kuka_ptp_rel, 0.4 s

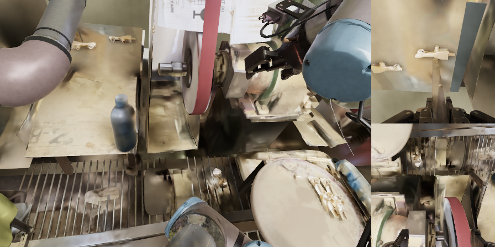R joints 46 -127 112 -95 -70 -41, 373 -279 424, 48 2 -88, -2 100 1, 88. L joints 86 -29 22 -117 -86 -5, 1001 321 277, 58 4 -81, -6 100 0, 21. Camera -6 5 722, 60 -20 -77, -12 -98 15

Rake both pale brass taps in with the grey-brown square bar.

L: PTP_REL {A1 1.07, A2 -2.69, A3 3.99, A4 -0.08, A5 -0.64, A6 0.84}
L: GRIP(0.0)
